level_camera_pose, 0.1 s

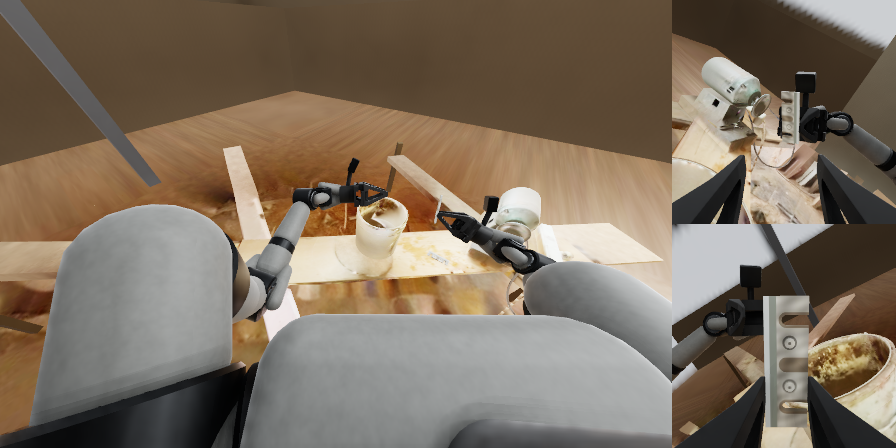R 324 397 421, -84 -17 52, 39 48 79, 27. L 149 358 480, 99 -10 -6, -10 -48 -87, 46. Base. Camera 679, 0 72 69, 100 0 0
R581599355416483552539548579027 L537589370599490494490452413046 B500500500

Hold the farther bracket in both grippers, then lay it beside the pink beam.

R578594355416473548533545583000 L544587369597482484478453414046
